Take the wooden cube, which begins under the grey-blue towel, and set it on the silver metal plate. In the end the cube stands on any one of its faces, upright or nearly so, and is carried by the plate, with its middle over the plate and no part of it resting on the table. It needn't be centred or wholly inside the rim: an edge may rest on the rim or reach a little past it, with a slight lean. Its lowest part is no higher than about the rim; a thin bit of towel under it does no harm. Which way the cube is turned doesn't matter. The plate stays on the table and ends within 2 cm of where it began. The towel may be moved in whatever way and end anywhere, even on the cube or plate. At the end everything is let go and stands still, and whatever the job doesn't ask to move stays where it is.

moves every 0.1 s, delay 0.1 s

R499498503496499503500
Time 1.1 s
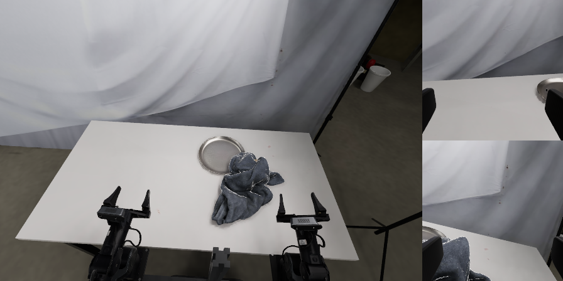C549 R583659326502492600597475496100 L437662329509499600599506491100

R497495506492498505500
R495492511486497510500
R493489515482497513500
R491490519479498514500
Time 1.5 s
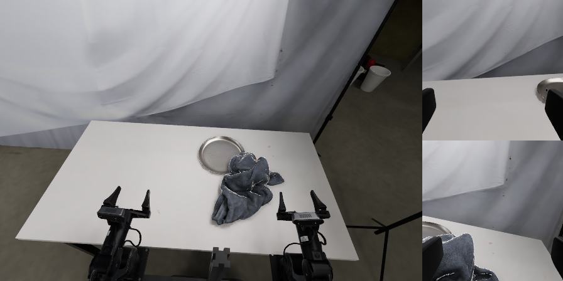C549 R582656329500504600599483501100 L437662329509499600599506491100

R490492521478498514500
R489495523477500514500
R489496525477501513500
R488499526477503513500
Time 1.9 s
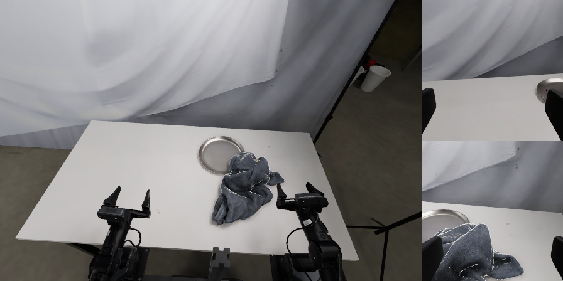C549 R579654336495528596600501505100 L437662329509499600599506491100

R489501527477504510500
R490503529477506509500
R489505531477506508500
R487509531476507508500
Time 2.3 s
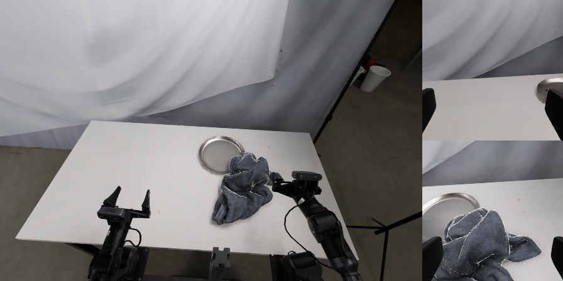C549 R576654345495551586599513498100 L437662329509499600599506491100

R485511531476508508500
R483515530476509507500
R482518530477510506500
R481523530477511504500
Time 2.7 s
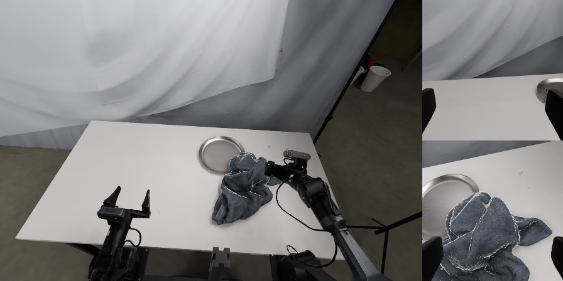C549 R571659356497572569597519485100 L437662329509499600599506491100

R481525529477512503500
R482526526479512501500
R484526522481511500500
R487523517484509499500
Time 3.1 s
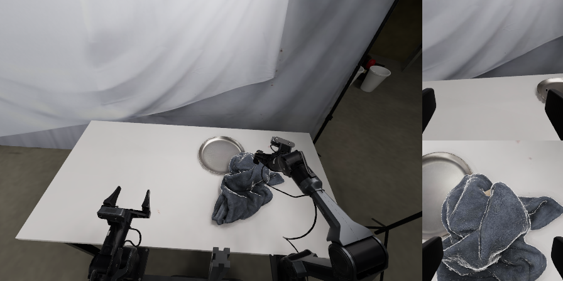C549 R565667366502587550593517468100 L437662329509499600599506491100

R490519513488508498500
R491516509491506498500
R493514507492505498500
R495511506494504498500
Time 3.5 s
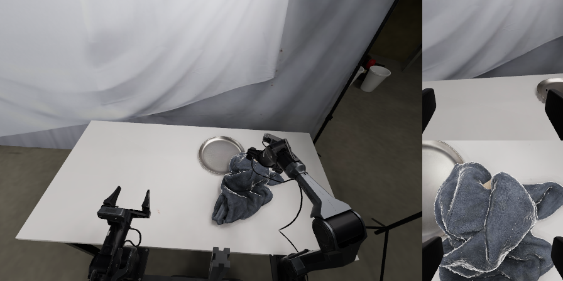C549 R562673369505592539590512459100 L437662329509499600599506491100

R496509505495504498500
R496508505495503498500
R497508505495503498500
R497509504495503498500
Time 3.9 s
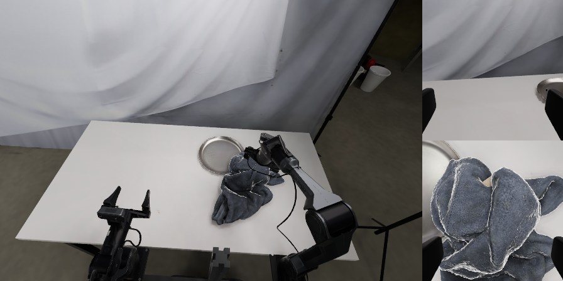C549 R560675371507594534589509455100 L437662329509499600599506491100

R497508503496502498500
R498505502497501498500
R499503501
hold
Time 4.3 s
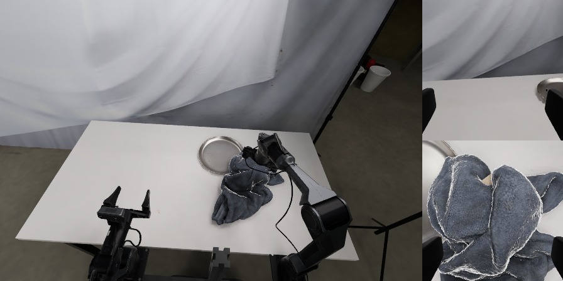C549 R560677372509595531588508453100 L437662329509499600599506491100

hold
hold
hold
hold
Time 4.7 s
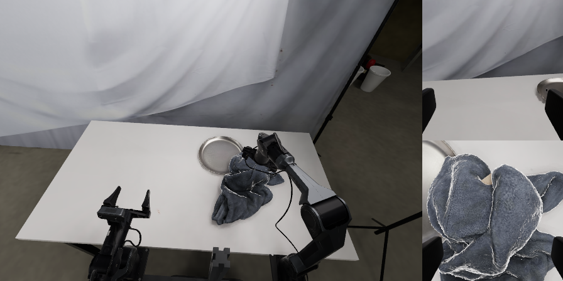C549 R559677372509595531588507453100 L437662329509499600599506491100

hold
hold
hold
hold
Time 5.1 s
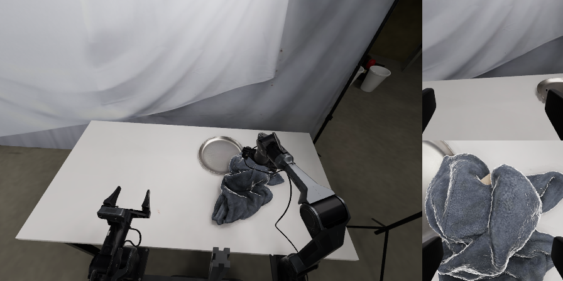C549 R560677372510595530588506453100 L437662329509499600599506491100

R506514499496501499500
R511525497493502498500
R511526496492502498500
R511527497494502499500
R509525499496501500500
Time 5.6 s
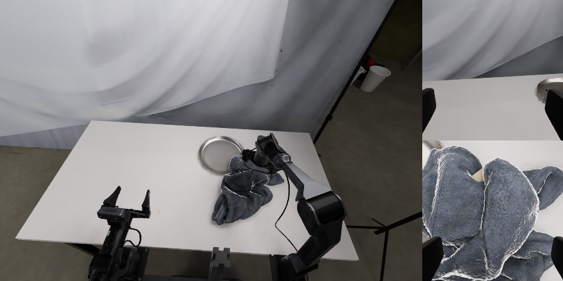C549 R562684371513596524587501451100 L437662329509499600599506491100

R506524500
R504518501
R503515501499500501500
R503513502
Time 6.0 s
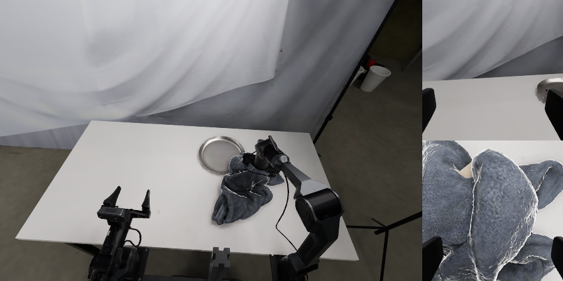C549 R563690371513597522587499451100 L437662329509499600599506491100

R503513501
R503513501
R503513501
R503513501
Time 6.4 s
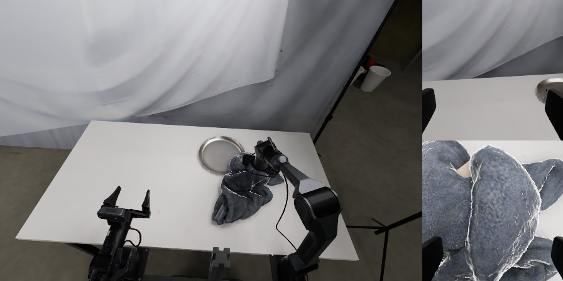C549 R563693371513597521587499451100 L437662329509499600599506491100

R503512501
R503509500
R503506500
R504504500
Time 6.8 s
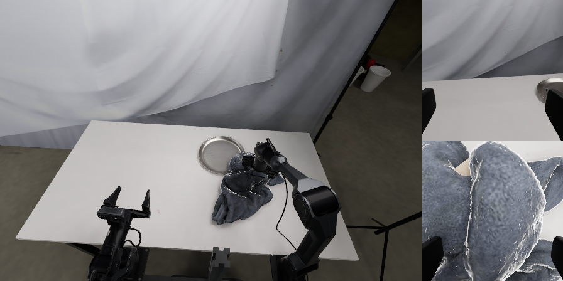C549 R563695371512597521588499452100 L437662329509499600599506491100

R504504500
R504504500
R503504500
R503504500
R503504500
R503503500
R503503500
R503503500
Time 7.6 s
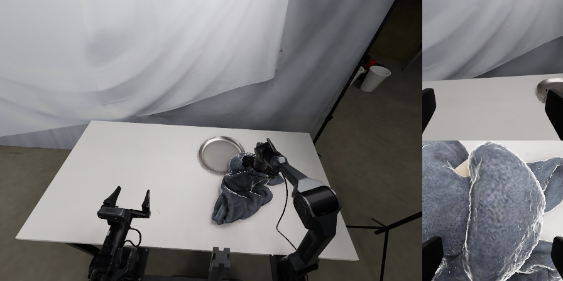C549 R563695372512597521587499451100 L437662329509499600599506491100

R502503499
R502503499
R502503499
R502502500
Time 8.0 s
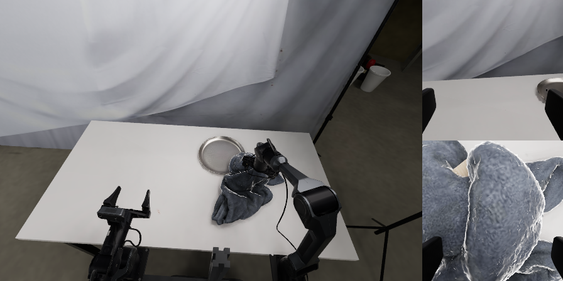C549 R563695371512597521587499451100 L437662329509499600599506491100

R502502500
R502502500
R501501500
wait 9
R503501498499500500460
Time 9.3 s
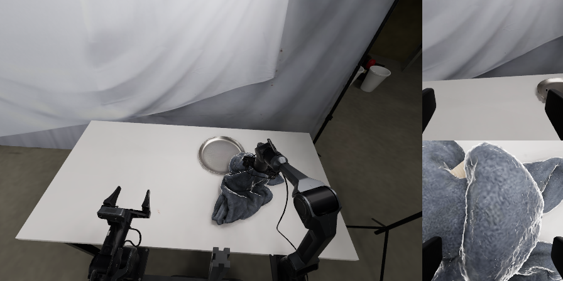C549 R564695371512597521587500451100 L437662329509499600599506491100

R505501496499500500460
R507500495499500500460
R507499494500499500460
R507498493500499500460
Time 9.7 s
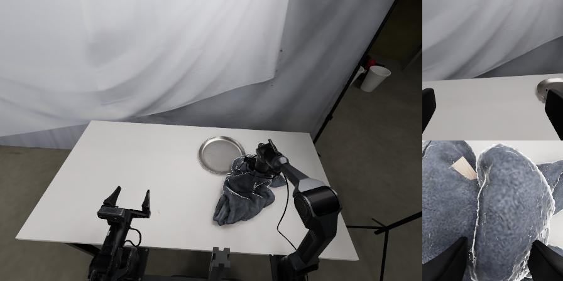C549 R565696371512597521587500451036 L437662329509499600599506491100

R507499493500499500465
R506501493499500499478
R503502494499499500489
R501503496499499500491
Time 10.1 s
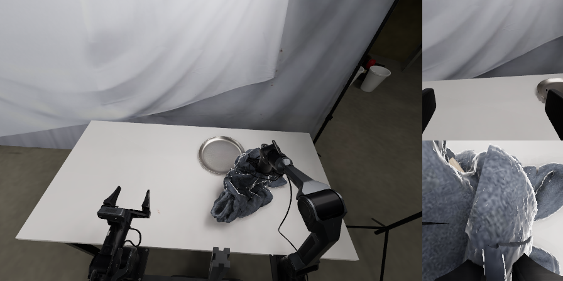C549 R568695369513597521587500451010 L437662329509499600599506491100

R501503497499499500492
R500491498501500500492
R500480498503500501492
R499463498506500501492
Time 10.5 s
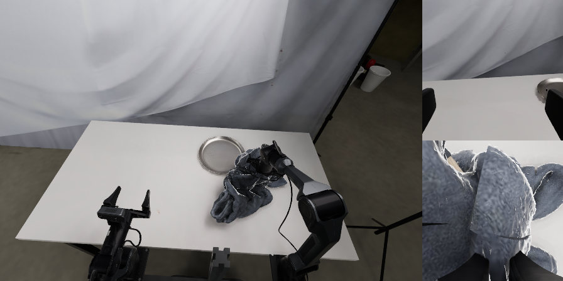C549 R568694369513597522587500451009 L437662329509499600599506491100

R499449499508500502492
R500441501510499502492
R502439501510499502493
R510446500509499501493
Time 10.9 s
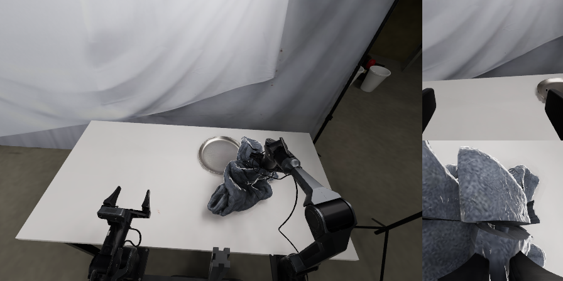C549 R569679369511595530587505451009 L437662329509499600599506491100

R518453500508499500493
R519467499506499500493
R515477499504499500493
R511483499503500500493
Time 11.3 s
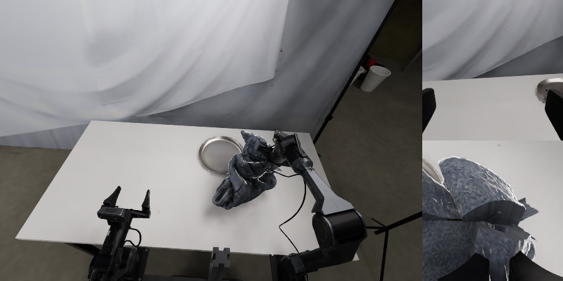C549 R575669369512593536587508451009 L437662329509499600599506491100

R508486500
R507486500503500500493
R507485500503499501493
R506485500503499501493
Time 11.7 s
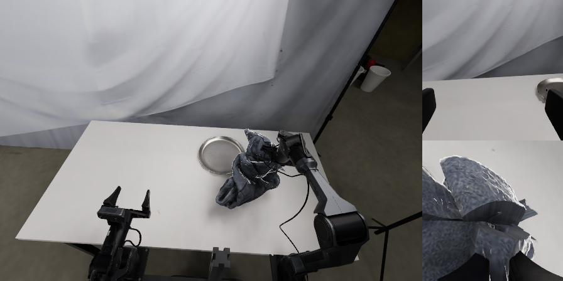C549 R578668369513593536587507451009 L437662329509499600599506491100

R505486500503499501493
R502487500503499500493
R500488501503499500493
R499489501
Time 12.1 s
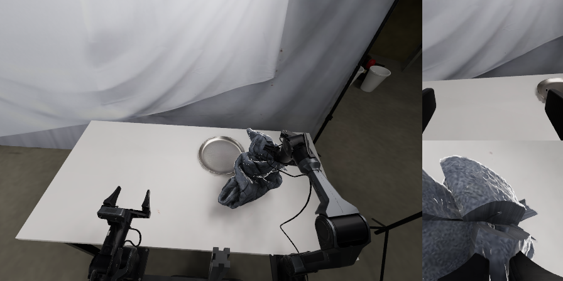C549 R579667369512592536587508451008 L437662329509499600599506491100

R499489501
R499489501
R499489501
R499489501
R499491500
R499494500
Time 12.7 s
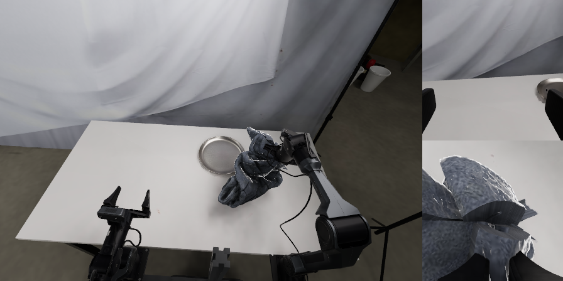C549 R579665369512592538587509452008 L437662329509499600599506491100

R499498499
hold
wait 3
R514500501
R529501502498500499493
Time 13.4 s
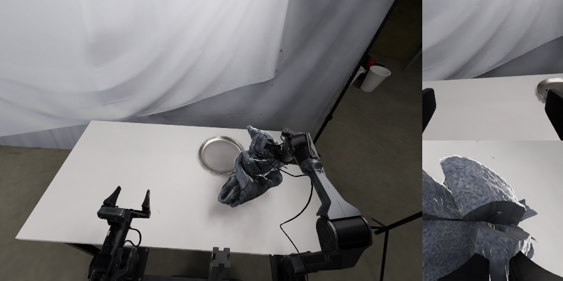C549 R580664369512591539587509452008 L437662329509499600599506491100

R537502503
R540505503498500498493
R541508504497500498493
R537509505497500498493
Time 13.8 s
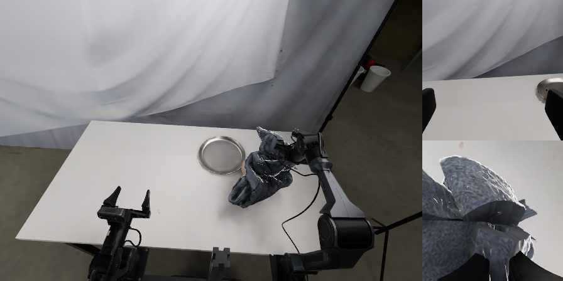C549 R593665368514592536587506452008 L437662329509499600599506491100

R536516505495500497493
R535522504494500497493
R529521504495500497493
R527526504493500497493
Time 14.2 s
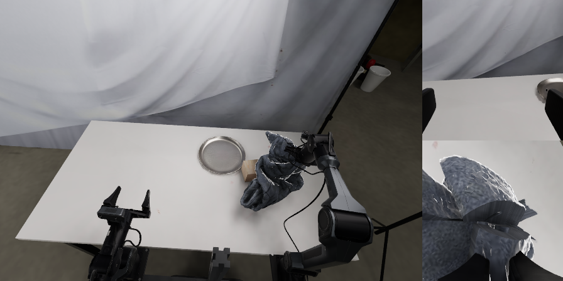C549 R605670368517594530587500451008 L437662329509499600599506491100

R526532502492500496493
R522530501492500496493
R522531500492500496493
R521532499491500496493
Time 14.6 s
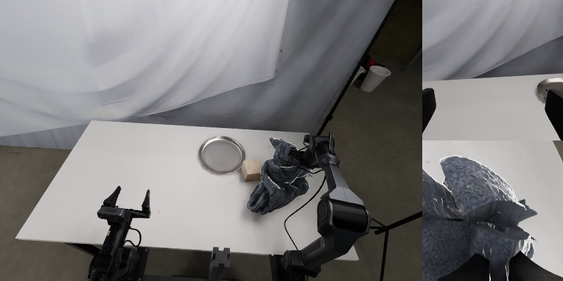C549 R611678369520596522587493451008 L437662329509499600599506491100

R520532498491500496493
R514524498494500497493
R512521498495500497493
R512520498495500497493
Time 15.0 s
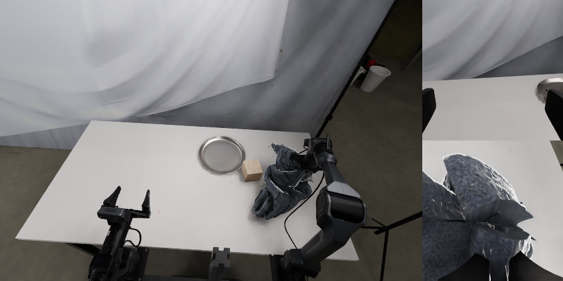C549 R616684368523596516587488452008 L437662329509499600599506491100

R512522497494500497493
R511522497494500498493
R510521497495500498493
R510521497495500499493
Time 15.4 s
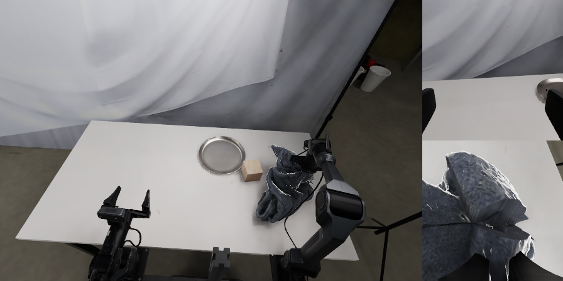C549 R618687368525596513586484452008 L437662329509499600599506491100

R510522496494501499493
R510522496494500499493
R509520496494500498493
R508518496495500499493
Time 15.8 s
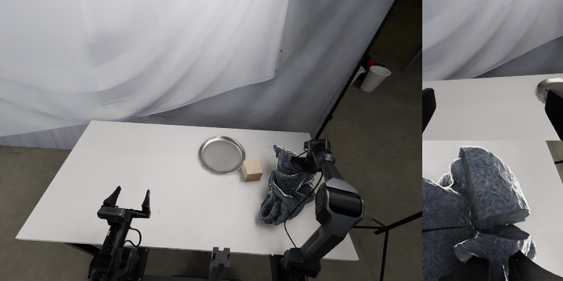C549 R619689368526596511586482453008 L437662329509499600599506491100

R506516496496501499493
R505515497497501500493
R505515497497501500493
R504515497497500500493
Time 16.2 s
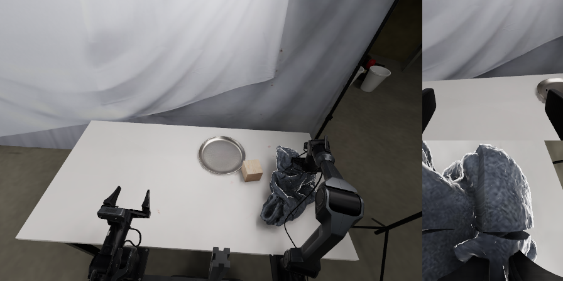C549 R620690368526596510586481453008 L437662329509499600599506491100

R504514496497500500493
R504514496497501500493
R504514496497501500493
R504514496497501500493
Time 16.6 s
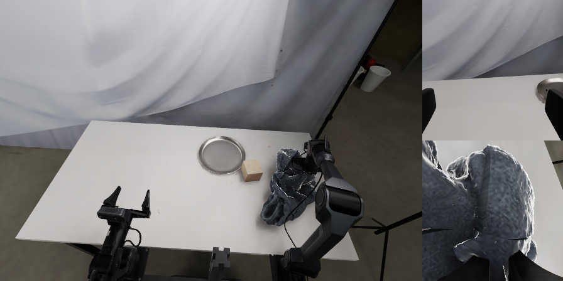C549 R620690368526596510586481453008 L437662329509499600599506491100

R503514496496500500493
R503514496497500500493
R504514496497500500493
R504514496497501500493
R500500495499499500540
R496486494502498499540
R485468493506495499540
R475452492509492499540
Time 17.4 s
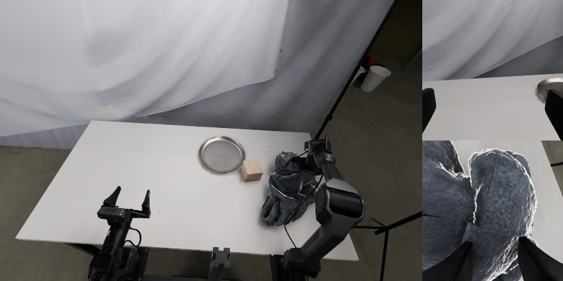C549 R620685368528595515587482453052 L437662329509499600599506491100

R464464494506489501540
R456481496503487503531
R454494499501486504515
R466501498500490503500
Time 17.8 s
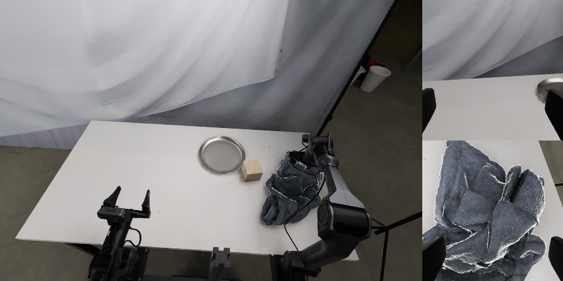C549 R607672368524593527592487464099 L437662329509499600599506491100

R467505499499490503500
R462507500499489503500
R456507502499487504500
R465507502499489503500
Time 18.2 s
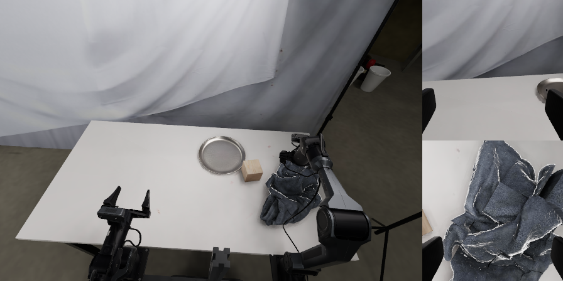C549 R596672368518594530596490475099 L437662329509499600599506491100

R465508502500489503500
R461510503501488504500
R455511504501486504500
R465509503501490503500
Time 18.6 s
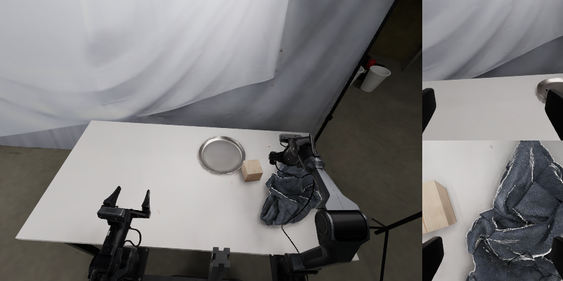C549 R584673369511594533599493488099 L437662329509499600599506491100

R466514503501490503500
R465520503501489503500
R462524503502488503500
R468522502501490503500
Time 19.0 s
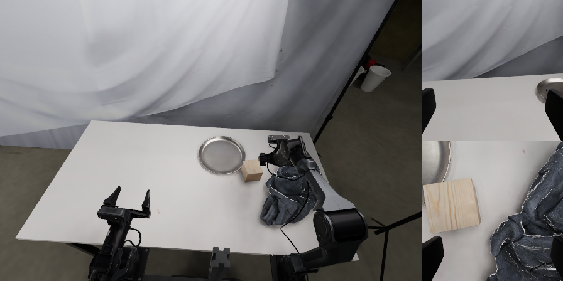C549 R573676371504593536600496500099 L437662329509499600599506491100

R473523502501492502500
R478523502501493502500
R480522502501494502500
R483521502500495502500
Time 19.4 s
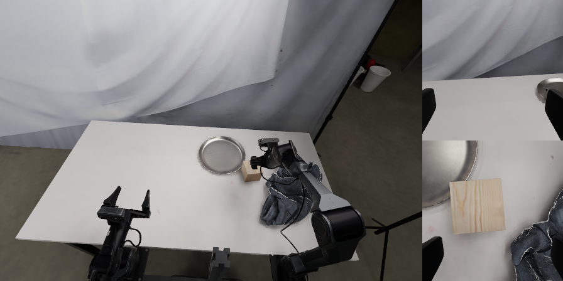C549 R566681371499592539600498507099 L437662329509499600599506491100

R485519501500496501500
R487517500499496501500
R489516500499497501500
R490515500499497501500
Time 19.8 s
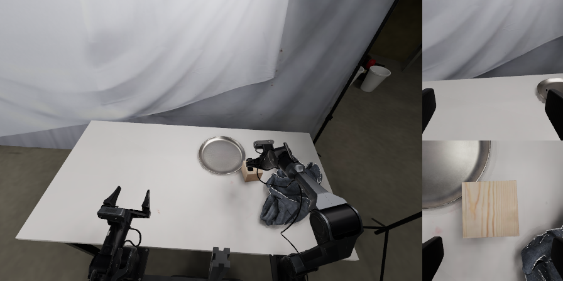C549 R562684372496591540599499511099 L437662329509499600599506491100

R490515499499497500500
R490515499499497500500
R492514499
R494512499
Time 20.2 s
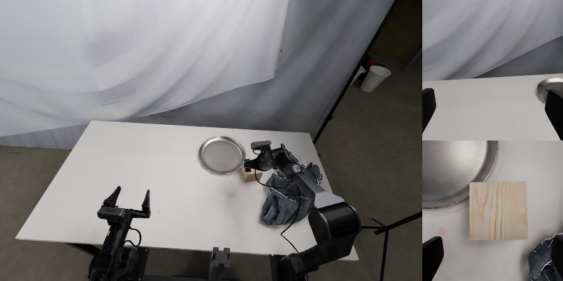C549 R560685372495591541599500514099 L437662329509499600599506491100

R496511498
R497510498
R498510498
R498510498
R498510498
R498510498
R498509498
R498509498
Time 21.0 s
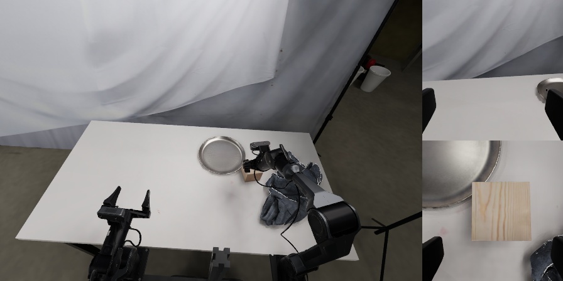C549 R559686372494591541599500514099 L437662329509499600599506491100

R498508499
R498506499
R498506499
R498506499
R498506499
R498506499
R499506499
R499505499
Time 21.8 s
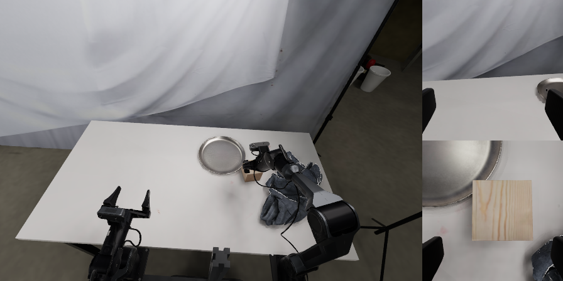C549 R559687372494591540599500515099 L437662329509499600599506491100

R500503499
hold
hold
R502515505500499500500
R505529510
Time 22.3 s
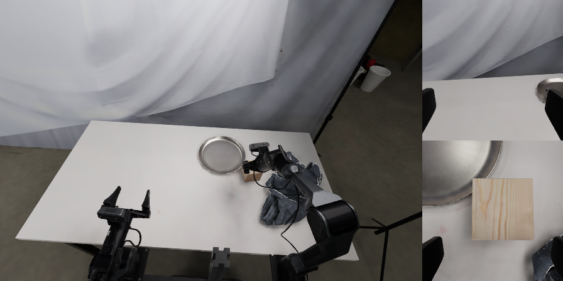C549 R559689372494592540599500515099 L437662329509499600599506491100

R505530510
R505531511
R503528513
R502526513501499500500
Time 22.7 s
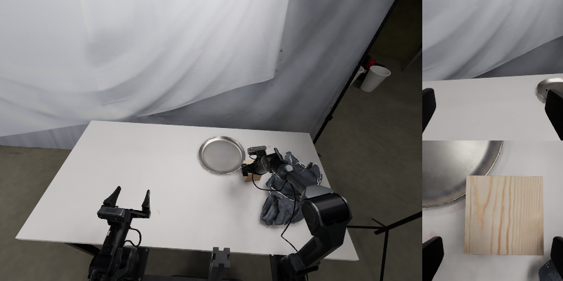C549 R559699375494592539599500516099 L437662329509499600599506491100

R503517509
R503514508
R503512508
R502513507
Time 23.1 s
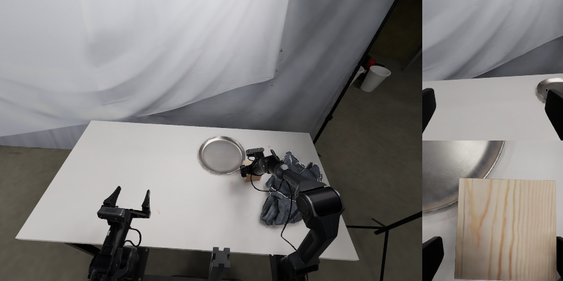C549 R559705378493592539599500517099 L437662329509499600599506491100

R502511507
R503509507
R503507506
R503506507
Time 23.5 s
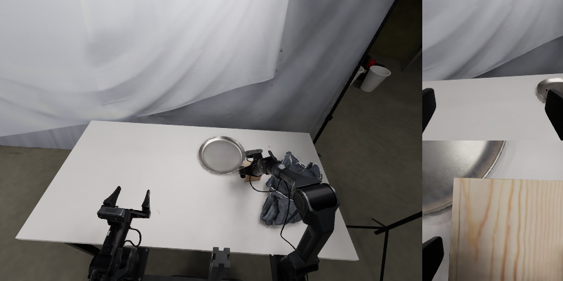C549 R558709379493592539598500517099 L437662329509499600599506491100

R503506507
R503505507
R503501506
R503499505
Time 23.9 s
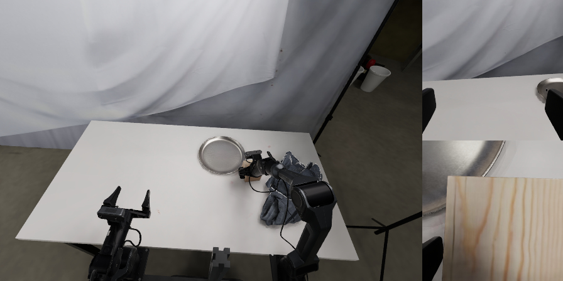C549 R558712380493592538598500517099 L437662329509499600599506491100

R503497505
R503497505
R503497505
R503497505
R503497504
R503498504
R502498503
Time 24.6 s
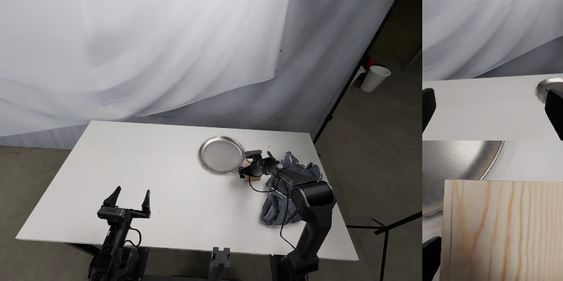C549 R559712380493592539599500517099 L437662329509499600599506491100

R501498502
R501498502
R501499502
R501499502
R501499502
R501499502
R501499502
R501498502
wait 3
